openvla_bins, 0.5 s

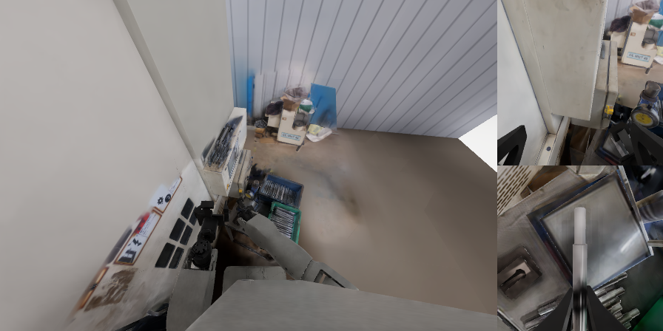R -9 305 902, 0 22 98, 89 -45 10, 11. L -148 169 622, 0 -55 84, 100 0 -1, 89. Base. Camera 995, 1 -60 -80

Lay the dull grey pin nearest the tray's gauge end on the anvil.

130 124 139 126 128 128 0 128 128 128 128 128 128 253 128 128 128
